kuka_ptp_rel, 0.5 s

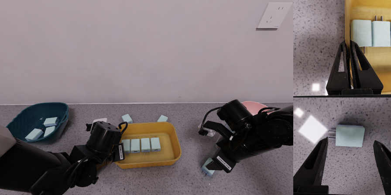R joints 22 107 -58 18 4 -21, 316 -191 68, 19 18 -96, 68 -73 0, 62. L joints -37 111 -41 -27 24 -33, 360 143 64, 68 -7 -73, 7 -98 16, 7. Camera 120 31 489, 77 -1 -64, -1 -100 0

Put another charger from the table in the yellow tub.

R: PTP_REL {A1 -0.02, A2 -0.01, A3 2.43, A4 -3.06, A5 -0.65, A6 1.14}
R: GRIP(62.0)
L: GRIP(1.9)
